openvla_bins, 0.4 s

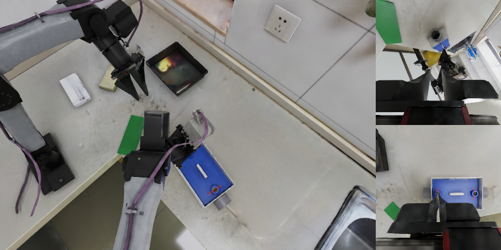R 6 73 618, 59 -10 80, 57 76 -32, 2. L -137 -93 592, 51 67 53, 86 -40 -31, 30. Camera 725, 0 -38 -92

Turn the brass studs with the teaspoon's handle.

128 128 128 128 128 128 0 128 128 128 128 128 128 88
